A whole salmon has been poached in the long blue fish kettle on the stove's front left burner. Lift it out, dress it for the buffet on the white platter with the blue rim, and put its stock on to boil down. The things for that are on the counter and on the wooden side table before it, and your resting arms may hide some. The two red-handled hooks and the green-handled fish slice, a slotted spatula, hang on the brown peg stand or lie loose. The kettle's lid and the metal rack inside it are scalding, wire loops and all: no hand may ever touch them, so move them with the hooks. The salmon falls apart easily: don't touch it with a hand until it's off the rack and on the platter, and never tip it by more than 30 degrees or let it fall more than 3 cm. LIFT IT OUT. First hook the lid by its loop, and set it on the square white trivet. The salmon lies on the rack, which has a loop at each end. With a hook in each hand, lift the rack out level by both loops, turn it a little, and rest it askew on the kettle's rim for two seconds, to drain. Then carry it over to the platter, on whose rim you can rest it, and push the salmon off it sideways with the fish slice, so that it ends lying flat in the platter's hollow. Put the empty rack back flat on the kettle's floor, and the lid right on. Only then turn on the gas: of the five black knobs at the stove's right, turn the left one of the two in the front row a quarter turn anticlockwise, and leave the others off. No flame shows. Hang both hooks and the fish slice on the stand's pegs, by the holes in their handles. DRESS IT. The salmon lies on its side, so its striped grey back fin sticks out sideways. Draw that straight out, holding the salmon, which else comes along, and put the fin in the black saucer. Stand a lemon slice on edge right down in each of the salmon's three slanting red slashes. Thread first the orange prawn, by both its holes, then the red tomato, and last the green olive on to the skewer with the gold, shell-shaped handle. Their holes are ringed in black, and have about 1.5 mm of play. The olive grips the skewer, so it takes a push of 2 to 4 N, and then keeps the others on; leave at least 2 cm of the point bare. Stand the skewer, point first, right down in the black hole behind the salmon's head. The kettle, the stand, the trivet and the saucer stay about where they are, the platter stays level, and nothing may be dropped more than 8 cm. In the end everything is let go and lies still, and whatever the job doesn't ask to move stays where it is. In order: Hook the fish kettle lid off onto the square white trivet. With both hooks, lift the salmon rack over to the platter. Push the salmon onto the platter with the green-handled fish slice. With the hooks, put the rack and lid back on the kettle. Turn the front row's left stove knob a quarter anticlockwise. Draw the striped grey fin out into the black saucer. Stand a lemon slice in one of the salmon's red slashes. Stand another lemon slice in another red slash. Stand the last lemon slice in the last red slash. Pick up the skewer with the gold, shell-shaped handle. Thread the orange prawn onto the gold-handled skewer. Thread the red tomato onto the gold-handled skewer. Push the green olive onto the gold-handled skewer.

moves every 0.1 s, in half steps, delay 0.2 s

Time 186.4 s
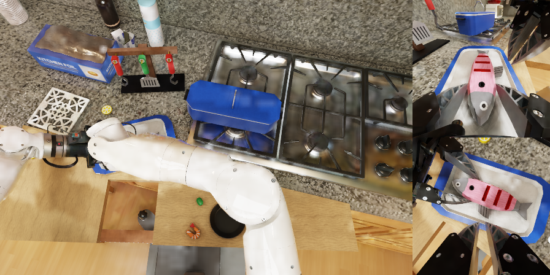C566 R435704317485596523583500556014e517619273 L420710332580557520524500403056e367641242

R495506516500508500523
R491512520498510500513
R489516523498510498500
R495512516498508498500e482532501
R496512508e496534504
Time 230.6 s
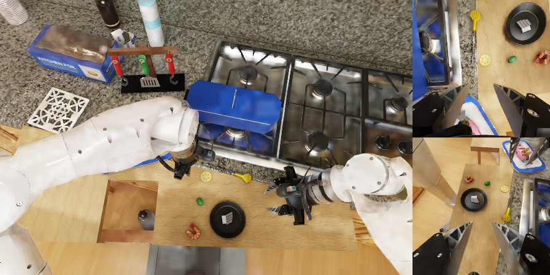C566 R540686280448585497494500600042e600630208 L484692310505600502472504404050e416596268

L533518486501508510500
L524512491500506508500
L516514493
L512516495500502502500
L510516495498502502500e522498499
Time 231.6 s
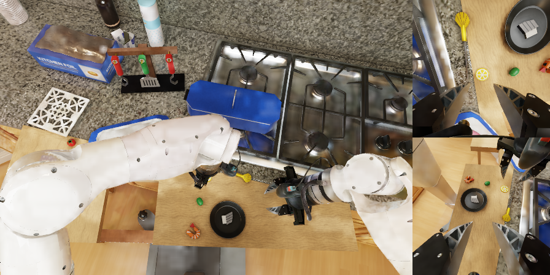C566 R540686280448585497494500600042e600630208 L495700306493600504463501407050e435597270

L504504498
hold
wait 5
L500508500498500500494
L500512500498500500494
L498512498
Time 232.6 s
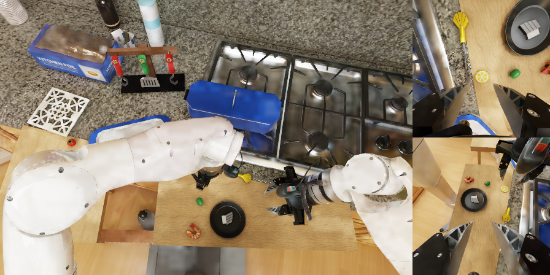C566 R540686280448585497494500600042e600630208 L495702305492600503462500407049e436597270

L498512500
L498514498
L498512498e508496496
L498512498e510494495
L496510502
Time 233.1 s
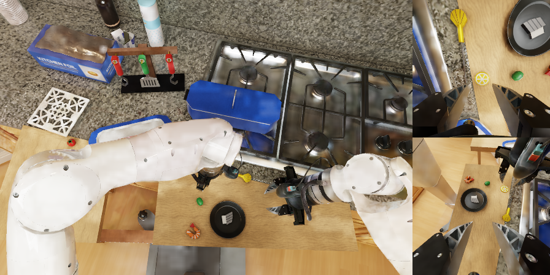C566 R540686280448585497494500600042e600630208 L496705305492600503462499407044e437599271

L496510500
L500512498
L500514498
L498512498
L498512498
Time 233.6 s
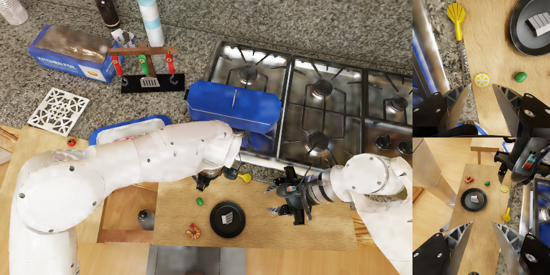C566 R540686280448585497494500600042e600630208 L495708305492600503462500407044e438599271

L498514498e508498498
L498512498e510496495
L498510502
L498510502
L500510500
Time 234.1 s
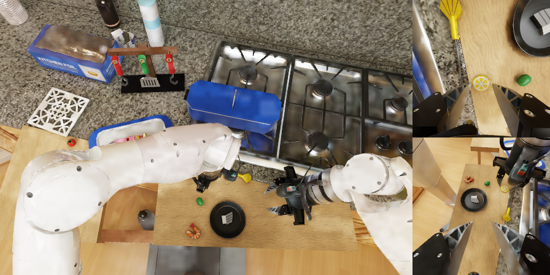C566 R540686280448585497494500600042e600630208 L495711305492600503462499407044e439600271

L500508498
L500506498
L498506498
L498506498
L498506498
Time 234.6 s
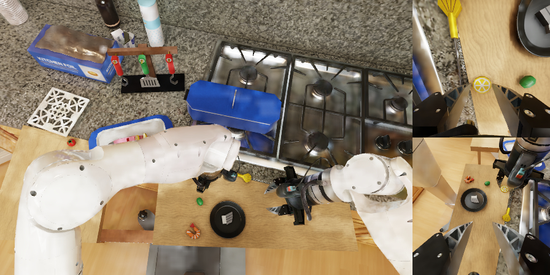C566 R540686280448585497494500600042e600630208 L495713305492600503462500407044e440601271

L500506498e508494496
L500500500
hold
hold
hold
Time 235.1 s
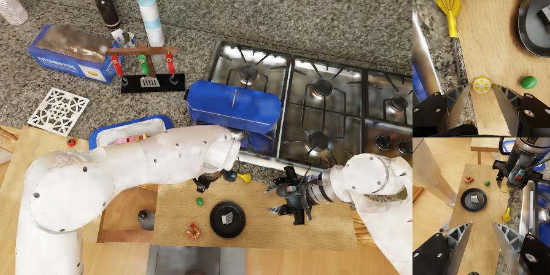C566 R540686280448585497494500600042e600630208 L495713305492600503462500407044e441600271

L500500500500500500484
L500500500500500500484
L500500500500500500491
L500500500500500500492
L500500500500500500492
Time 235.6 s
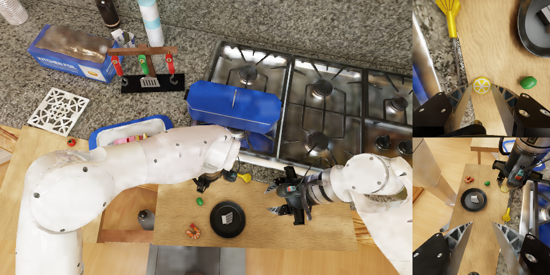C566 R540686280448585497494500600042e600630208 L495713305492600503462499407037e441600271

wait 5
L500484500
L500468500
L480448509499494490490
L463438516499490480490
L449446523499488474490
L447460517497488472490
L457474512497490480490
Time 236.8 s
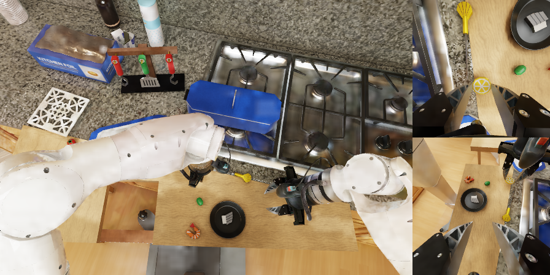C566 R540686280448585497494500600042e600630208 L490703308501600502467503406037e429595268

L457476514499490480490
L451472519499488474490
L455478518499490480490e419520480
L457484514497492480490e423528480
L451482515497488472490
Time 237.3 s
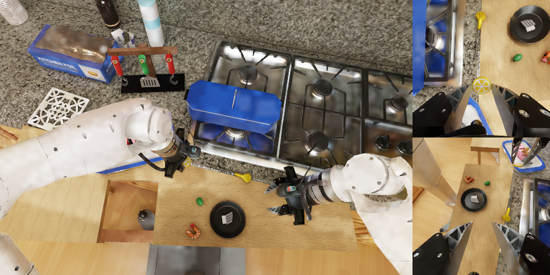C566 R540686280448585497494500600042e600630208 L479696313521598502477507403037e407595264

L457488516497490480490
L457492516497492480490
L447490523499488474490
L451496521499488482490
L457498516497490480490
